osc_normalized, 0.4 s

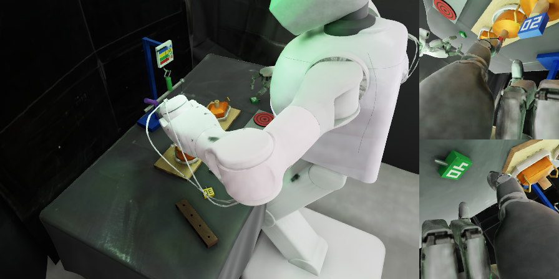R 320 -280 55, 40 37 -84, -67 74 0, 45, tips -48 -69 200, -46 -125 200, -24 -79 95, -4 -82 90, 15 -87 80. L 416 167 185, -9 -43 -90, 97 -24 1, 30, tips -47 77 196, -45 116 196, -25 78 98, -4 80 93, 15 85 83. Camera -16 879 870, 32 -66 -68, -90 -43 -2

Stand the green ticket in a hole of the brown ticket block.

[0.000, -0.002, 0.000, 0.006, -0.001, -0.001, -0.02, 0.000, 0.000, 0.000, 0.000, 0.000, 0.000, 0.000, 0.000, 0.000, 0.000, 0.000, 0.000, 0.000, 0.000, 0.000, -0.037, -0.111, 0.032, -0.033, -0.060, -0.096, 0.31, 0.000, 0.000, 0.000, 0.000, 0.000, 0.000, 0.000, 0.000, 0.000, 0.000, 0.000, 0.000, 0.000, 0.000, 0.000]
